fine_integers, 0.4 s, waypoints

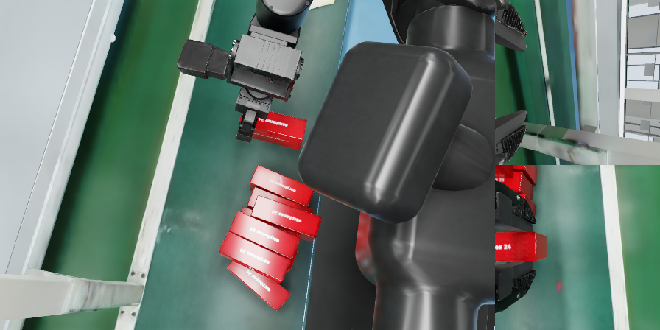R 242 -151 130, 10 -1 -99, -9 -100 0, 40. L 374 339 279, 93 -24 -27, -25 -97 2, 82. Camera 183 174 994, 5 -26 -96, -98 -19 0
24234,-15107,12978,31292,-1397,1616,3990,37356,33920,27899,23624,-2777,17879,8240

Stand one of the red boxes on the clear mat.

28405,-30053,8590,31364,-222,1725,2019,37356,33920,27899,23624,-2777,17879,8240
